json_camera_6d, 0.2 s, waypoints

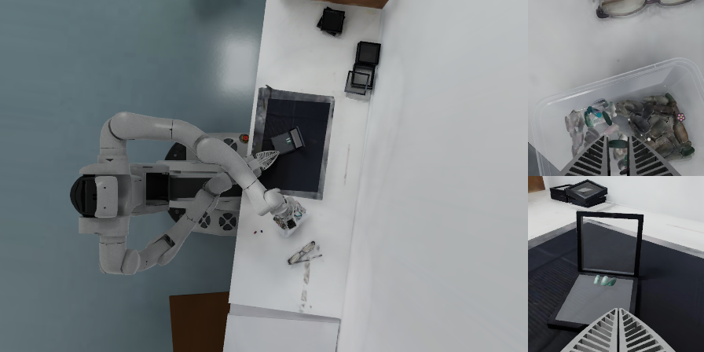R 52 -98 1977, 76 -43 49, 48 88 2, 0. L 113 158 1969, 21 18 96, -87 48 10, 18. Camera 2003, 0 3 -100
{"right": {"position": [0.052, -0.098, 1.977], "rotation": [0.435, -0.217, -0.874, 0.481, 0.876, 0.022], "gripper": 0.000}, "left": {"position": [0.113, 0.158, 1.969], "rotation": [0.445, 0.857, -0.261, -0.871, 0.482, 0.098], "gripper": 0.018}}

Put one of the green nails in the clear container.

{"right": {"position": [0.052, -0.098, 1.977], "rotation": [0.436, -0.217, -0.874, 0.481, 0.876, 0.022], "gripper": 0.000}, "left": {"position": [0.114, 0.161, 1.970], "rotation": [0.440, 0.858, -0.265, -0.872, 0.479, 0.100], "gripper": 0.016}}
